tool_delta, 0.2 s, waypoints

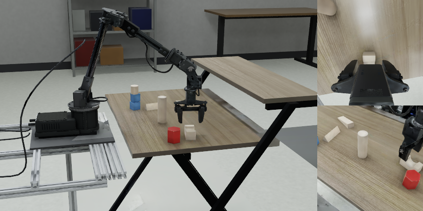R 100 439 1246, 2 100 0, 100 -2 1, 55. Camera 494, 0 30 95, 100 0 0

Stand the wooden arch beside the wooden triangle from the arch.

R498498502502500499501
